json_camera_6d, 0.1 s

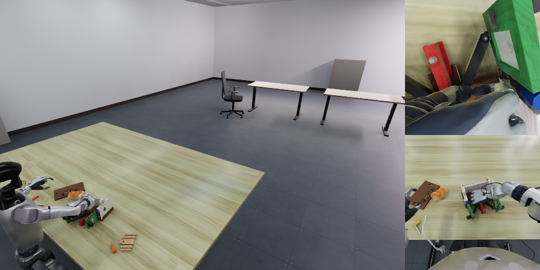R -798 514 1447, -14 89 43, -85 -33 41, 0, tips -8 88 128, -4 101 127, -12 81 87, -26 81 86, -39 85 77. L -1023 327 1466, 62 35 71, 22 -94 27, 42, tips 0 70 136, 0 126 135, 12 82 88, 27 82 88, 40 85 79. Camera 1109, 0 -91 -41
{"right": {"position": [-0.798, 0.514, 1.447], "rotation": [-0.504, 0.310, -0.806, -0.853, -0.327, 0.407], "gripper": 0.000, "thumb": [-0.008, 0.088, 0.128], "index": [-0.004, 0.101, 0.127], "middle": [-0.012, 0.081, 0.087], "ring": [-0.026, 0.081, 0.086], "little": [-0.039, 0.085, 0.077]}, "left": {"position": [-1.023, 0.327, 1.466], "rotation": [-0.756, 0.010, 0.655, 0.222, -0.937, 0.270], "gripper": 0.042, "thumb": [0.000, 0.070, 0.136], "index": [0.000, 0.126, 0.135], "middle": [0.012, 0.082, 0.088], "ring": [0.027, 0.082, 0.088], "little": [0.040, 0.085, 0.079]}}

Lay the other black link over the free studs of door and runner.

{"right": {"position": [-0.798, 0.521, 1.450], "rotation": [-0.505, 0.310, -0.805, -0.852, -0.328, 0.408], "gripper": 0.000, "thumb": [-0.008, 0.088, 0.128], "index": [-0.004, 0.101, 0.127], "middle": [-0.011, 0.081, 0.086], "ring": [-0.026, 0.081, 0.086], "little": [-0.039, 0.085, 0.077]}, "left": {"position": [-1.023, 0.327, 1.466], "rotation": [-0.756, 0.009, 0.655, 0.222, -0.937, 0.270], "gripper": 0.045, "thumb": [0.000, 0.071, 0.135], "index": [0.000, 0.126, 0.135], "middle": [0.012, 0.082, 0.088], "ring": [0.027, 0.082, 0.088], "little": [0.040, 0.086, 0.079]}}
